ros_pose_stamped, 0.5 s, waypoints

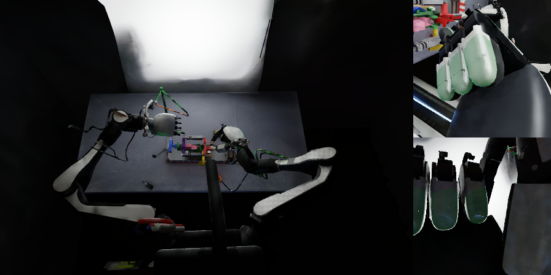R 371 -32 165, 5 96 -29, -100 4 -2, 14, tips 31 85 66, 35 48 73, 15 70 -3, 30 67 -19, 44 66 -31. L 404 158 230, 34 -15 -93, -7 -99 13, 84, tips 2 -131 86, 3 -22 91, 16 -80 19, 36 -79 13, 54 -79 7. Camera -132 25 1203, 46 -3 -89, -1 -100 2
right_pose: {position: {x: 0.3707, y: -0.0325, z: 0.1649}, orientation: {x: -0.559, y: 0.575, z: 0.407, w: 0.437}}
right_gripper: {position: 0.0137}
right_thumb: {thumb_x: 0.0307, thumb_y: 0.0854, thumb_z: 0.0664}
right_index: {index_x: 0.0350, index_y: 0.0479, index_z: 0.0730}
right_middle: {middle_x: 0.0148, middle_y: 0.0697, middle_z: -0.0032}
right_ring: {ring_x: 0.0298, ring_y: 0.0669, ring_z: -0.0188}
right_little: {little_x: 0.0439, little_y: 0.0661, little_z: -0.0314}
left_pose: {position: {x: 0.4045, y: 0.1583, z: 0.2303}, orientation: {x: 0.982, y: -0.022, z: 0.173, w: 0.071}}
left_gripper: {position: 0.0845}
left_thumb: {thumb_x: 0.0024, thumb_y: -0.1310, thumb_z: 0.0858}
left_index: {index_x: 0.0026, index_y: -0.0220, index_z: 0.0914}
left_middle: {middle_x: 0.0160, middle_y: -0.0795, middle_z: 0.0194}
left_ring: {ring_x: 0.0360, ring_y: -0.0789, ring_z: 0.0132}
left_little: {little_x: 0.0540, little_y: -0.0794, little_z: 0.0072}

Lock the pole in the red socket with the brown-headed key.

right_pose: {position: {x: 0.3707, y: -0.0306, z: 0.1615}, orientation: {x: -0.557, y: 0.578, z: 0.405, w: 0.438}}
right_gripper: {position: 0.0000}
right_thumb: {thumb_x: 0.0307, thumb_y: 0.0856, thumb_z: 0.0665}
right_index: {index_x: 0.0350, index_y: 0.0478, index_z: 0.0731}
left_pose: {position: {x: 0.4045, y: 0.1583, z: 0.2302}, orientation: {x: 0.982, y: -0.022, z: 0.173, w: 0.071}}
left_gripper: {position: 0.0893}
left_thumb: {thumb_x: 0.0025, thumb_y: -0.1306, thumb_z: 0.0859}
left_index: {index_x: 0.0026, index_y: -0.0225, index_z: 0.0914}
left_ring: {ring_x: 0.0359, ring_y: -0.0789, ring_z: 0.0132}
